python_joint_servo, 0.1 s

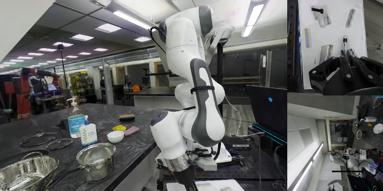R joints 43 10 25 -163 41 158 26, 74 293 -20, -36 0 -93, -1 100 0, 11. Camera 184 736 443, 12 -98 -15, -99 -11 -8
arm.servo_j([0.746, 0.179, 0.444, -2.837, 0.716, 2.759, 0.449])
arm.gripper.move(0.011)

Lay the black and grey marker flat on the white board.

arm.servo_j([0.740, 0.181, 0.444, -2.835, 0.717, 2.758, 0.445])
arm.gripper.move(0.000)
